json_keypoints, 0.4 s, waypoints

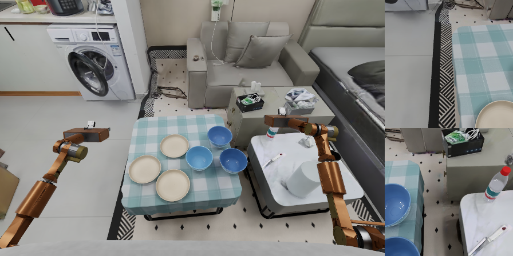R 740 -424 405, 81 1 -58, 2 -100 0, 84. L 682 461 358, 81 0 -59, 0 -100 0, 84. Base. Camera 73 1 1056, 67 -1 -74, 0 -100 1
{"right": {"points": [642.8, -425.5, 474.7, 739.5, -371.8, 405.0, 741.1, -475.7, 404.6]}, "left": {"points": [585.1, 461.6, 428.5, 682.2, 409.3, 358.4, 682.6, 513.0, 358.2]}, "base": [0.0, 0.0, 0.000]}

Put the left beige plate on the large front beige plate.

{"right": {"points": [642.8, -425.5, 474.7, 739.6, -371.8, 405.1, 741.1, -475.8, 404.7]}, "left": {"points": [584.9, 461.8, 428.2, 682.0, 409.4, 358.1, 682.4, 513.1, 357.9]}, "base": [19.3, 5.3, -0.009]}
